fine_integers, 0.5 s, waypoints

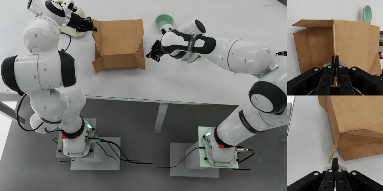R 362 23 147, 5 63 -78, 100 -6 2, 0. L 497 331 174, 23 -65 -72, 5 -73 68, 4. Camera -313 19 1129, 41 2 -91, 6 -100 1
36218,2273,14660,-18887,-17932,-6824,25,49668,33086,17405,23877,1687,2581,358

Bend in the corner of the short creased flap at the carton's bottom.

35365,2423,14272,-18722,-17846,-6837,37,49562,33282,17128,23937,1707,2577,20
